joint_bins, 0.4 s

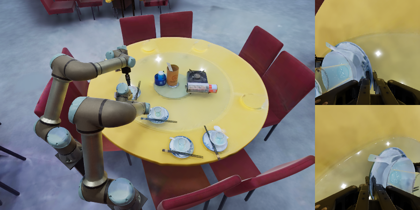R joints 117 -62 108 -165 -85 82, 541 204 80, 40 30 -86, 69 52 50, 7. L joints 93 -48 68 -89 -112 47, 653 314 79, -31 -39 -87, 55 68 -50, 8. Camera -96 -548 1127, 52 40 -76, 59 -80 -1

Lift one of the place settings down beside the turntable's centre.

135 123 138 123 119 145 1 125 121 139 127 131 137 0
